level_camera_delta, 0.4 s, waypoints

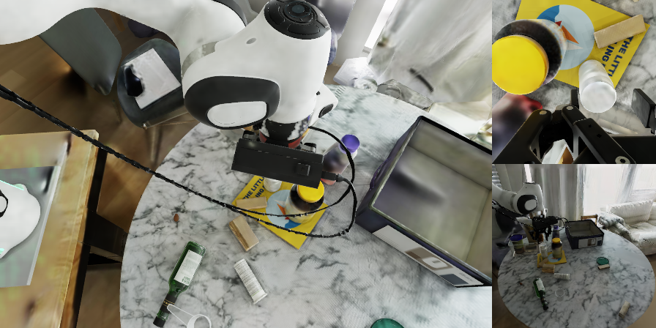R 66 517 260, 3 100 -1, -97 3 25, 57. Camera 661, 0 89 45, 100 0 0

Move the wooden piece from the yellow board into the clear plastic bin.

R469510478503545503493
